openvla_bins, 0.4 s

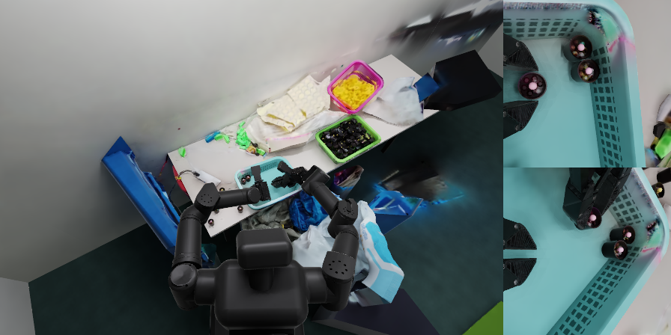R 130 87 1518, -59 23 77, 32 -81 49, 11. L 20 118 1507, -13 3 99, 96 -23 14, 37. Camera 1388, 0 -51 -86

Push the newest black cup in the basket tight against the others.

123 131 127 128 128 128 24 129 116 97 127 128 128 89
